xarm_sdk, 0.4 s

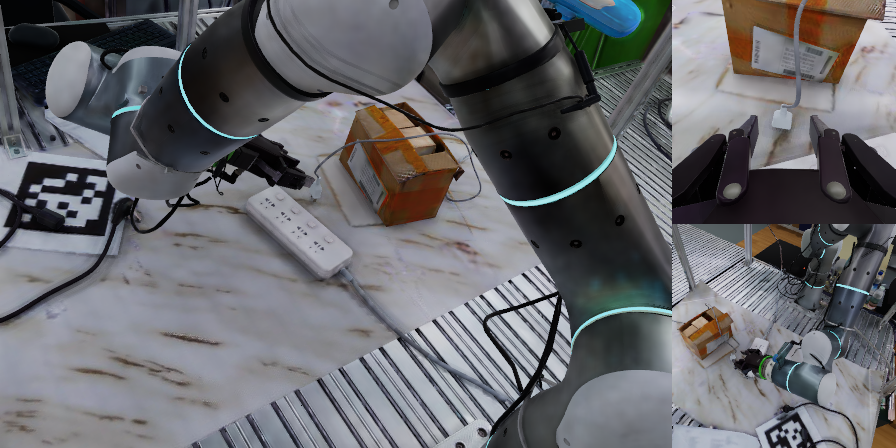R 609 -80 81, -9 -84 -53, -100 6 8, 47. Camera -21 472 794, 49 -53 -70, -55 -81 23
arm.set_servo_cartesian([609.3, -79.7, 80.9, 171.4, -57.3, -86.1])
arm.set_gripper_position(423)

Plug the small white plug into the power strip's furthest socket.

arm.set_servo_cartesian([611.6, -85.2, 75.2, 175.0, -59.9, -92.8])
arm.set_gripper_position(421)
